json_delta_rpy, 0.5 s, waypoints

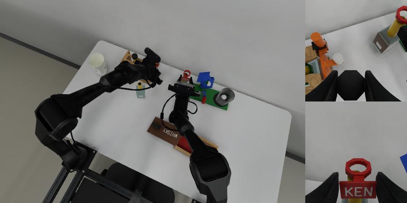R 517 -6 151, 97 18 -19, 18 -98 1, 41. L 468 130 194, 60 -22 -77, -34 -94 0, 27. Camera 109 -19 869, 31 14 -94, 42 -91 0

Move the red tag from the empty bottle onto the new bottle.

{"right": {"position": {"x": -3.5, "y": 2.8, "z": -8.0}, "rotation": {"roll": -0.1, "pitch": 0.0, "yaw": 0.5}, "grip": 0.37}, "left": {"position": {"x": -0.5, "y": 0.0, "z": -0.7}, "rotation": {"roll": 0.0, "pitch": 0.1, "yaw": 0.0}, "grip": 0.00}}
